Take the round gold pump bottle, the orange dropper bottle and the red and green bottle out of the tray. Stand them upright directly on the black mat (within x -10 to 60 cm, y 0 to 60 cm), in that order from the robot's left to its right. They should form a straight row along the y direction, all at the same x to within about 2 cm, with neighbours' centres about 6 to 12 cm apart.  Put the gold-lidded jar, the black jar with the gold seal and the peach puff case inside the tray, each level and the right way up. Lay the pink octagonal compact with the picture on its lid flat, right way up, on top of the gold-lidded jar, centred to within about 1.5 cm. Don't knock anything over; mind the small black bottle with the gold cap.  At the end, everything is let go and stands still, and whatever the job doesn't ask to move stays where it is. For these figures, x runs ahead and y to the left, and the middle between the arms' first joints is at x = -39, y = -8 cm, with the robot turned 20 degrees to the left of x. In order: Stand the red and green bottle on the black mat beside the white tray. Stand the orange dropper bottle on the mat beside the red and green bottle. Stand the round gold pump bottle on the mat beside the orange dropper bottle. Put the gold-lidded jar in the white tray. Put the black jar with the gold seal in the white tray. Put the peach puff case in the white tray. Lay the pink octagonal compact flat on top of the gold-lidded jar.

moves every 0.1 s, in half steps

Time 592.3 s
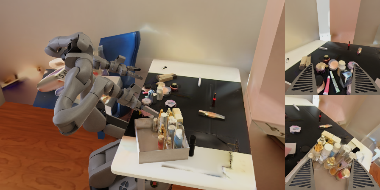C535 R516760575574566514544467417119e411723502 L499766701593535510511500401119e342713723

R510512485504500501495
R519524468508500501495
R522528457510504501490e438534526
R522526459510504501494e439512518
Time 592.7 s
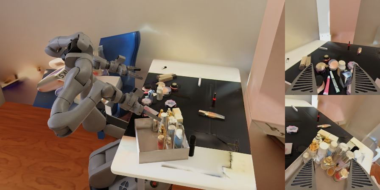C535 R520763570575565516544470415108e403729506 L499766701593535510511500401119e342713723

R511530465512502504489
R508528469512502504493
R504528468516502502485e422486521
R500526468518500499489e410474524
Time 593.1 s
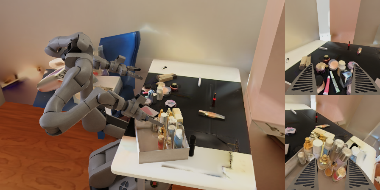C535 R523767563575563522544478413089e390729511 L499766701593535510511500401119e342713723

R487530462522500499478
R478530458529500498485
R471526447529500494482
R466526439525502491490
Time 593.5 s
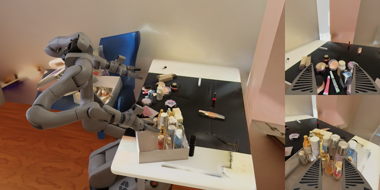C535 R519772556576555534546492411061e371726520 L499766701593535510511500401119e342713723

R461528432524502489487
R457526429522502485494e446520579
R475524446516504488494e473536563
R497518465512504490500
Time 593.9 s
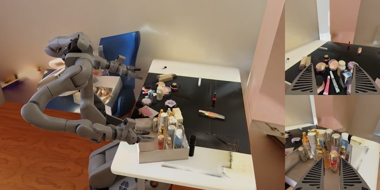C535 R513777546580544540545500410049e362728532 L499766701593535510511500401119e342713723

R506506487507500493500
R505500495
hold
hold
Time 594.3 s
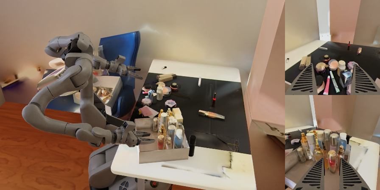C535 R513778544581541541544501410048e362730533 L499766701593535510511500401119e342713723

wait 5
R515512508
R532522517
R542526518
R544524518
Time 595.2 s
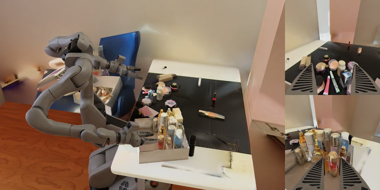C535 R519782548581541542545502411048e367734532 L499766701593535510511500401119e342713723

R544522516
R544520516
R535516513
R527512508
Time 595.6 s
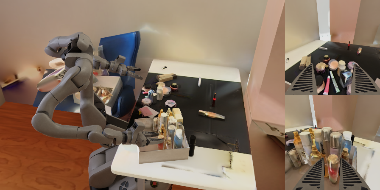C535 R527785552581541542545502411048e373739530 L499766701593535510511500401119e342713723

R516510502
R508506499
R501502496498502502479
R499502496498502502479
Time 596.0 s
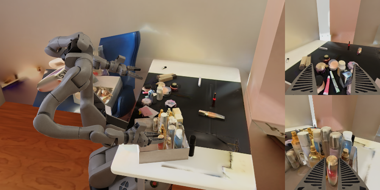C535 R528786552581541541545501411036e374740530 L499766701593535510511500401119e342713723

R498500498498502500491
R499502496500502500493
R498502498500500500493
R498500498500500500493
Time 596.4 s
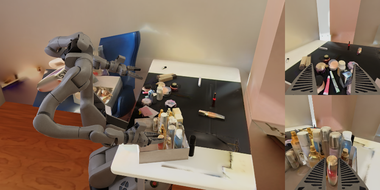C535 R528786552582541541544501410035e374740530 L499766701593535510511500401119e342713723

hold
hold
R492482497500500502504
R484462496
R473440504
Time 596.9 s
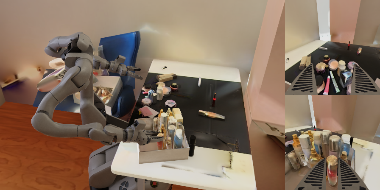C535 R527780551582541540544501410035e372737529 L499766701593535510511500401119e342713723

R464426509
R448420539500496500500
R434422565
R427430591502494500500
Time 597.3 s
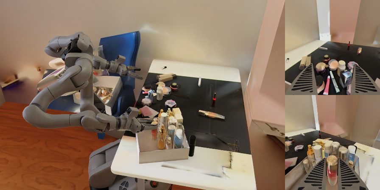C535 R517763560581540542546500411035e363730532 L499766701593535510511500401119e342713723

R427440601502494498500
R446446612503494496500
R463446620503494496500
R492452628503494494500e506522513
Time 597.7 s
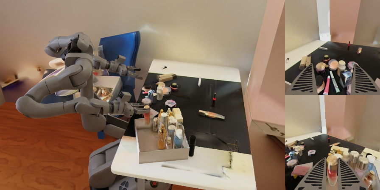C535 R507753583580538547550501413035e356724539 L499766701593535510511500401119e342713723

R514460631503492494500e545560480
R541462623503492490500
R552466620503492490500
R560474601501496492500
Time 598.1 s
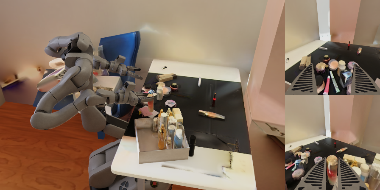C535 R514749607580534550552503415035e373740533 L499766701593535510511500401119e342713723

R565480584499500492500
R574488565499506492500e661580486
R579494554499508494500e655564502
R591508543495514495500
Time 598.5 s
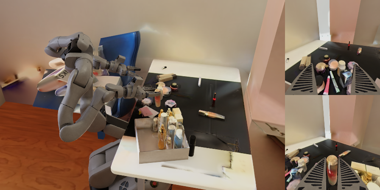C535 R527751620582534546548503412035e402757534 L499766701593535510511500401119e342713723

R602512537497518495500
R619520527496526497500
R633532517496532501500
R635538515497534504500
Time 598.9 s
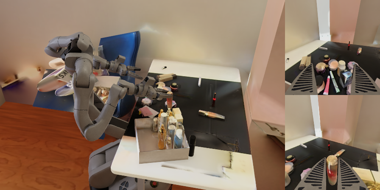C535 R548760626588537529531501405035e424767552 L499766701593535510511500401119e342713723

R632546512499534504500
R617560512499530506500e546506616
R607568513501528506500e533500610
R564572519503516505500
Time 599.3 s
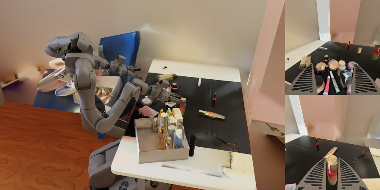C535 R570774627590541511512500401035e432769572 L499766701593535510511500401119e342713723

R535566513502508500500
R514554500e478502515
R504546499e471502516
R498536502
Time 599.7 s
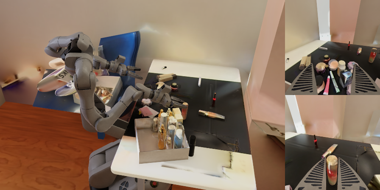C535 R573784628591541509509501400035e429769575 L499766701593535510511500401119e342713723

R500526500
R500512500
R500506500e493500509
Re495500509
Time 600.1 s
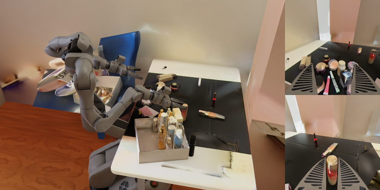C535 R573786629591541509509501400035e428769575 L499766701593535510511500401119e342713723

hold
R501502496
R501502496
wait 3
R500500498500500500518
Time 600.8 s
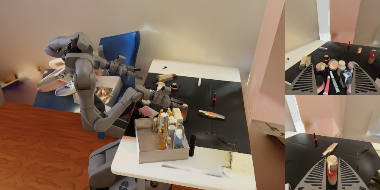C535 R573786628591541509509501400037e428769575 L499766701593535510511500401119e342713723

R500502498500500500518
R500502500500500500513
Re497500510
R482490499e480500511
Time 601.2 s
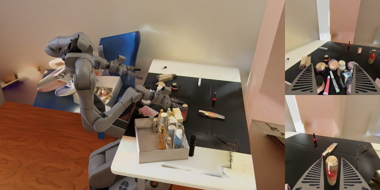C535 R573786628591541509509501400051e427769576 L499766701593535510511500401119e342713723

R462484499
R434470495
R413462490
R391456489
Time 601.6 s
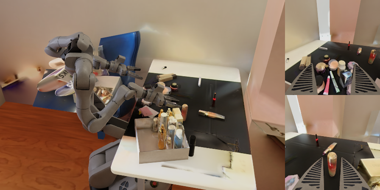C535 R559779626591541509509501400051e416769574 L499766701593535510511500401119e342713723

R379450485500496500500e396488493
R376444477500488498500e388482460
R375446472503482496500
R395448459501474494495
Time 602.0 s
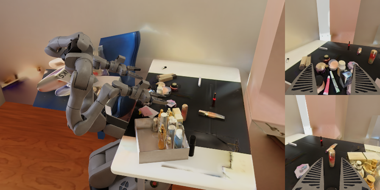C535 R536767621591538517518501402050e397765563 L499766701593535510511500401119e342713723

R411454459501468492495
R429464462501470492494
R436480469503474496500
R445492462502480498500
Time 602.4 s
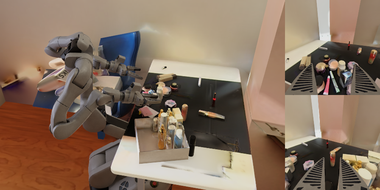C535 R526759612589532532534500406043e383754541 L499766701593535510511500401119e342713723

R450500457502484500500e418390424
R450514438501488504500e415380442
R452526423499490506500
R458544397499492508500
